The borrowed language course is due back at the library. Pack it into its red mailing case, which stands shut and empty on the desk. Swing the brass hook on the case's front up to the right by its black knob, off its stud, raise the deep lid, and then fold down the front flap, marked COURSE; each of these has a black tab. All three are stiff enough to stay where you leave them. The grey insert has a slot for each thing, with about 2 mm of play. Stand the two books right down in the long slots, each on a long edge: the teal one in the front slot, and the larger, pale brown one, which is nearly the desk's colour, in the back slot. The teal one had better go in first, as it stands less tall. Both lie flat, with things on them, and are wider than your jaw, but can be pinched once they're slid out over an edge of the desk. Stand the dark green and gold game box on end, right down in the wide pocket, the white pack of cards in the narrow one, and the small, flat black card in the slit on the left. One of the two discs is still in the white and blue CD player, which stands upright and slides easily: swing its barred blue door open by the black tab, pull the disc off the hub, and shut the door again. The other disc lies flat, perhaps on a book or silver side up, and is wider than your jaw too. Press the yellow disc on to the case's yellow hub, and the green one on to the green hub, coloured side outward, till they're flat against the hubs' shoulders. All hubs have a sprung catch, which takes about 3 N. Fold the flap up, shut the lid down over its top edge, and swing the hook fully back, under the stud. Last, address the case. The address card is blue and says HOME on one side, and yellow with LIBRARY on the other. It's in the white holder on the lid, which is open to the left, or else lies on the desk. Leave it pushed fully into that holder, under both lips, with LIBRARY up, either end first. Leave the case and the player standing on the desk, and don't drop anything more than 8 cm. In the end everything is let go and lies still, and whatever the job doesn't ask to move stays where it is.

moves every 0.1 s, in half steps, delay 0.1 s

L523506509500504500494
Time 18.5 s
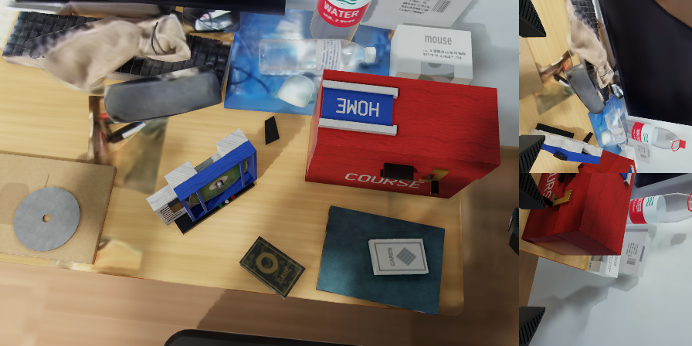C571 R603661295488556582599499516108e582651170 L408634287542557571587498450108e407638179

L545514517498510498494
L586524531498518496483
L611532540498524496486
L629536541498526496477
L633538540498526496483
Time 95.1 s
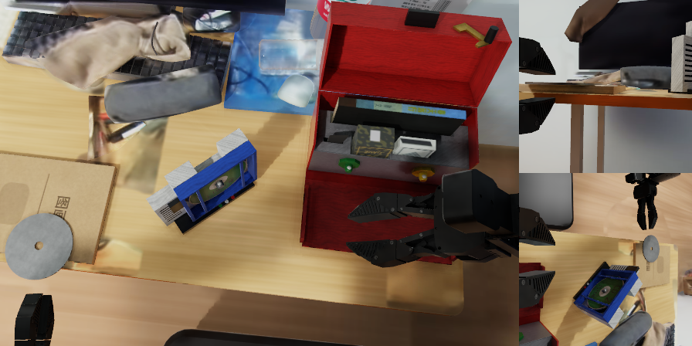C571 R532653280434575508511500599032e638602219 L403706263495501600500600499029e383619202

L496494508
L496496508
L496496508
L496494508
L498494508
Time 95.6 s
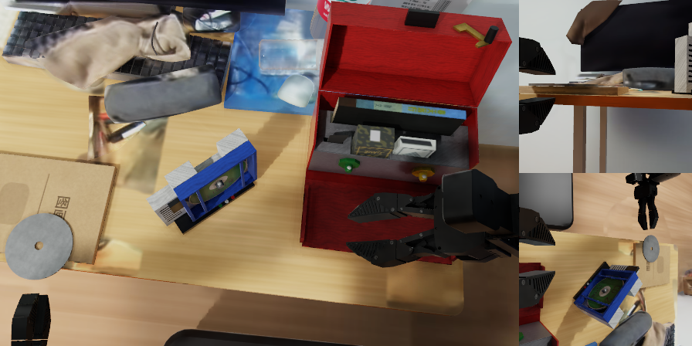C571 R532653280434575508511500599032e638602219 L403706263495500600500600500029e383619201

L498494508
L498494508
L498494508
L498494508
L498496506
L500498504
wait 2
L497498524
L495496546
L495496554502498502491
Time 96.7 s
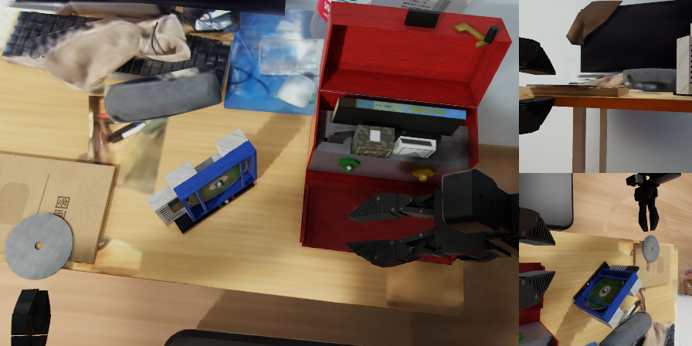C571 R532653280434575508511500599032e638602219 L402705268495500600501600500029e383619201

L497500548500498500491e505504486
L500502526500500500473e506502474
L494498504500498500477
L496502498498500500487
hold
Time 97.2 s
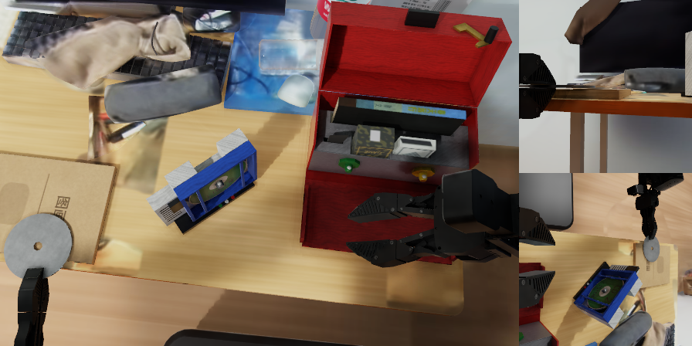C571 R532653280434575508511500599032e638602219 L402705274494500600500600500004e383618201

hold
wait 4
L500480500
L502458502
L527448522500506492497
L550452539495512486497e481456525
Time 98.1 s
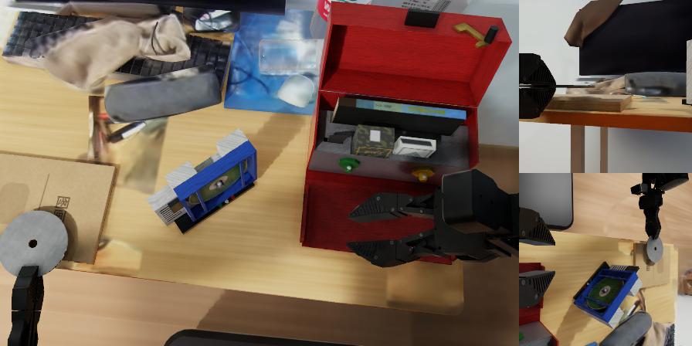C571 R532653280434575508511500599032e638602219 L403699275496501600502600499004e380612206

L574452564493518478497e482454541
L587450579490522473497
L593440589492524470497
L591434585490524471497
L592424573488526471497
